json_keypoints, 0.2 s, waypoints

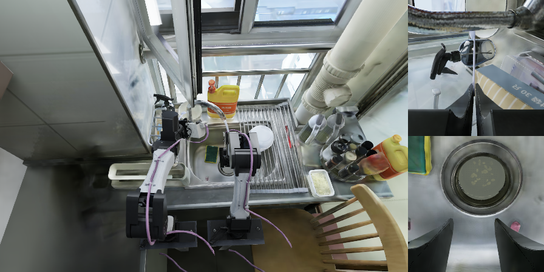R 335 -145 -128, 29 1 -96, -1 -100 -1, 48. L 422 95 175, 80 -25 -54, -59 -15 -80, 2. Camera -114 -4 982, 50 -2 -87, -4 -100 0
{"right": {"points": [300.3, -146.0, -13.3, 335.0, -111.1, -127.9, 334.4, -178.9, -128.7]}, "left": {"points": [326.0, 124.8, 239.9, 415.9, 93.4, 166.2, 428.6, 96.7, 183.5]}}

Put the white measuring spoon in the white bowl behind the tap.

{"right": {"points": [313.7, -152.4, -16.1, 347.7, -120.3, -131.8, 347.2, -188.5, -130.7]}, "left": {"points": [333.8, 124.6, 227.0, 421.9, 87.8, 153.6, 433.8, 89.9, 169.6]}}
